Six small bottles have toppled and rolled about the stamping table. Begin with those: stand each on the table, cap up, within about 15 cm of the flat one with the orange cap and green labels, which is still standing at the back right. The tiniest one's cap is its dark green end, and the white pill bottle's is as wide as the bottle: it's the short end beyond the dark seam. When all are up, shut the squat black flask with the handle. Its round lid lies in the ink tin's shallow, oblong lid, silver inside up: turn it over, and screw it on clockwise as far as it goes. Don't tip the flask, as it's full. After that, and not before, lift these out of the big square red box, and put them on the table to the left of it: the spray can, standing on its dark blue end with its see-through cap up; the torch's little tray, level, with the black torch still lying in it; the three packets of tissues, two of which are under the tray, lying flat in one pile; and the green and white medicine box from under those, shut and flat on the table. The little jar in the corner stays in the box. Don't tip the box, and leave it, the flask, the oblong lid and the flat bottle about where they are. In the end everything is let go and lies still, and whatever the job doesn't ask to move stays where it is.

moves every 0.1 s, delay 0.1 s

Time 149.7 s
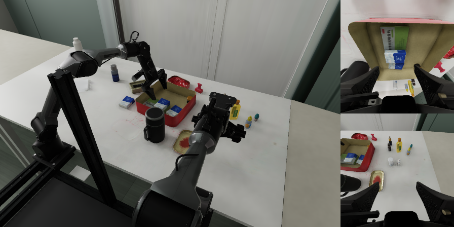C542 R543630376528576558590500457097 L491653458534593488551493586093

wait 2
L501512498499501502500
L504524496497502503500
L506533496497502504500
L506538496497502504500
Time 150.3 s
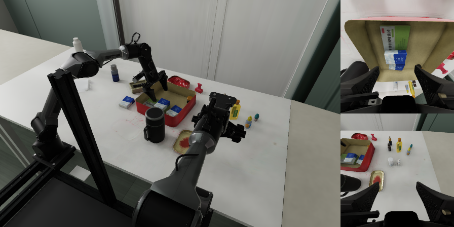C542 R543630376528576558590500457097 L491656457533593486552495586093

L506533498
L506527500
L505520501
L503516500
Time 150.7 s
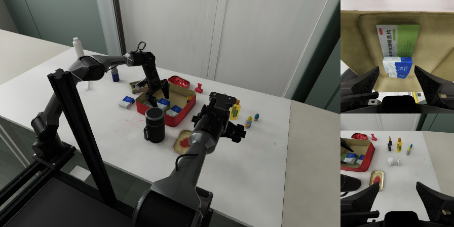C542 R543630376528576558590500457097 L493666456530594483552499585093

L501512499
L499509500
L499507500
L499507500
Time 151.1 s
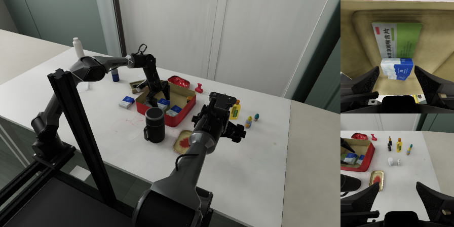C542 R543630376528576558590500457097 L494668456530594483552499585093

L499507500
L498507500
L499505500500501500471
L499503500500500500471
L500501501500500500485
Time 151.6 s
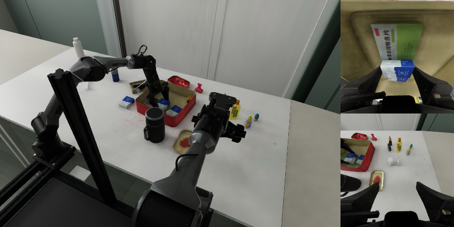C542 R543630376528576558590500457097 L493669455530594483553499585072

hold
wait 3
L499493500
L499486500
L500479500
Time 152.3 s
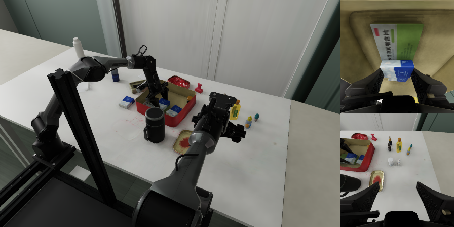C542 R543630376528576558590500457097 L494669455530594483553499585065

L500472501
L499472501
L498473501
L498479502
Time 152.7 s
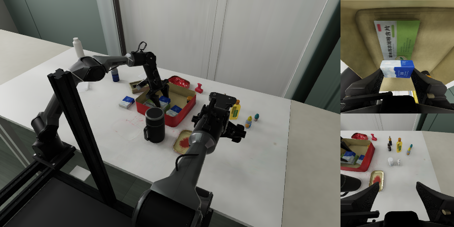C542 R543630376528576558590500457097 L494664455530594482553499585065

L498485502
L498489502
L498490502
L498490502
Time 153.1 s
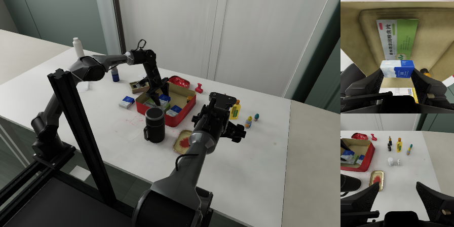C542 R543630376528576558590500457097 L494663455530594482553500585065

L498490502
L499491502
L499494502
L500497501
